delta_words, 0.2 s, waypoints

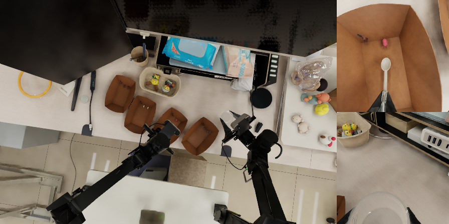R 250 846 32, -56 40 73, 80 2 60, 49. L -12 887 -36, 37 84 38, 71 1 -71, 3. Camera 938, 0 100 6, 100 0 0

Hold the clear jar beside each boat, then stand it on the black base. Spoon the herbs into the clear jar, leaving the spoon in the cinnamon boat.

R left 47 up 2 near 23 tipaway 1 ccw 17 close 41 L close 3
